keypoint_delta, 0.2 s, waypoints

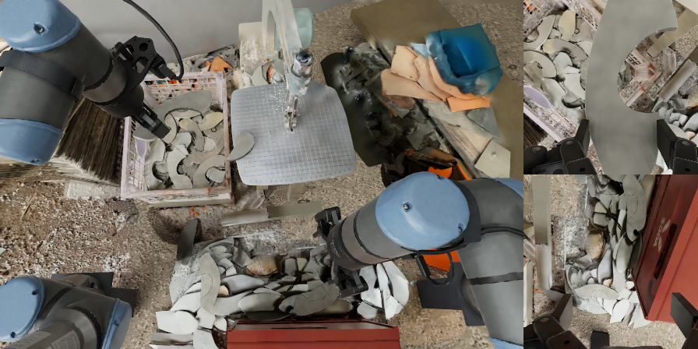R 133 593 74, -13 99 -4, 25 -1 -97, 85. L -220 549 346, 12 98 18, 74 4 -67, 59. Camera 1151, 2 92 39, 100 -2 0

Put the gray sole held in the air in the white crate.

R527558491494499501514500498 L495556540468496549513499477
